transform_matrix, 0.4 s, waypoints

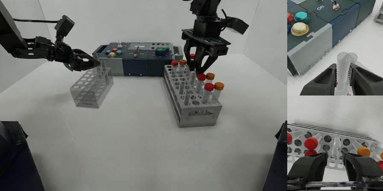R 270 -135 116, -1 0 -100, -97 -26 1, 29. L 368 185 100, 53 -72 -45, -81 -59 0, 13. Camera -117 8 313, 80 2 -60, 1 -100 -2
right matrix: 0.257 -0.967 -0.007 0.270 -0.967 -0.257 0.002 -0.135 -0.004 0.006 -1.000 0.116; gripper: 0.029
left matrix: 0.264 -0.805 0.531 0.368 -0.364 -0.593 -0.718 0.185 0.893 -0.003 -0.450 0.100; gripper: 0.013

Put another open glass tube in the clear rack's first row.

right matrix: 0.256 -0.967 -0.007 0.270 -0.967 -0.256 0.002 -0.135 -0.003 0.006 -1.000 0.107; gripper: 0.005
left matrix: 0.254 -0.807 0.534 0.371 -0.367 -0.591 -0.719 0.183 0.895 -0.014 -0.446 0.084; gripper: 0.028
